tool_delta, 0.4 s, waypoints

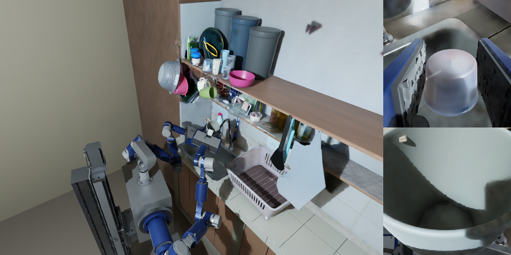R 124 788 1137, 32 1 95, 91 26 -31, 76. L 115 966 1224, 87 49 1, 1 0 -100, 31. Base. Head 13 15. Camera 765, 0 56 83, 100 0 0

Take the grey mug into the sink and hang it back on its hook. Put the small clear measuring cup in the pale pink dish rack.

R619473469501526538495 L586616561478514510495 B500500500 E500500
